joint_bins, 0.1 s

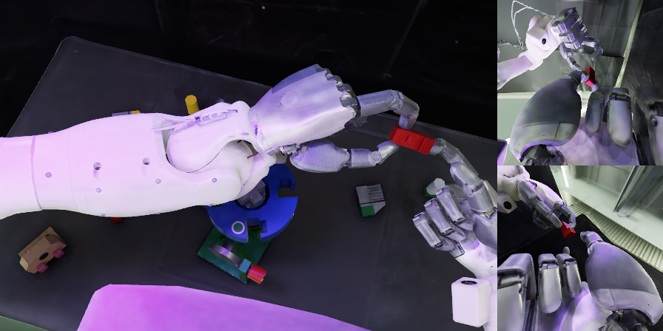R joints 86 -79 -17 116 17 10 23, 431 -170 347, 25 76 61, -70 -29 65, 40, tips -48 -68 201, -44 -116 201, -21 -75 99, -2 -79 92, 15 -87 82. L joints 88 -36 -7 99 -84 -39 5, 443 -112 369, 12 -94 -31, 70 -14 70, 16, tips -42 85 194, -42 109 196, -20 75 102, 0 77 96, 19 83 84. Camera 187 3 796, 38 9 -92, 24 -97 0

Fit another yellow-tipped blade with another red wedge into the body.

127 129 128 127 128 129 129 114 128 128 128 128 128 128 128 128 128 128 128 128 128 128 128 128 128 128 128 128 128 128 0 128 128 128 128 128 128 128 128 128 128 128 128 128 128 128
